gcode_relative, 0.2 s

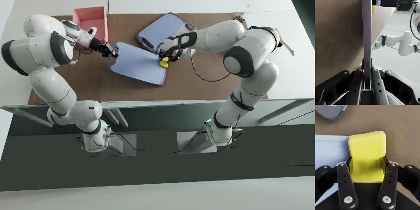R 436 -66 29, 6 38 -92, -14 -91 -38, 51. L 407 252 138, -36 -85 -40, -6 -40 91, 9. Camera -289 23 1041, 36 -2 -93, -4 -100 1

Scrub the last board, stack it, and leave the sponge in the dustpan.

T1 G91 G1 X8.3 Y48.3 Z14.1 A0.2 B0.5 C-0.3 S11.5
T2 G91 G1 X0.0 Y0.0 Z0.0 A0.0 B0.0 C0.0 S0.3
